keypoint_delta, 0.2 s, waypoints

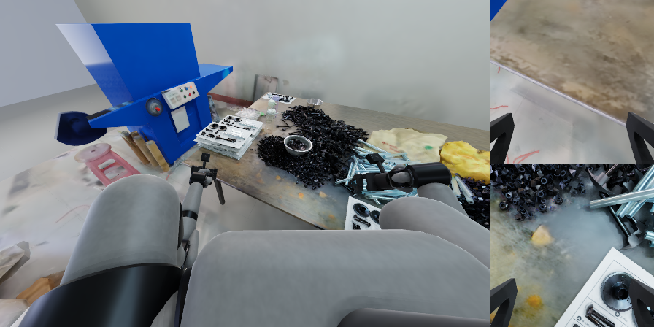R 503 496 355, -4 86 50, 100 1 6, 89. L -236 612 528, -15 64 75, 97 23 0, 89. Base. Camera 685, 0 72 70, 100 0 0

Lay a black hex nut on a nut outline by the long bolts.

R500500500500501500500500500 L500500500 B510501506
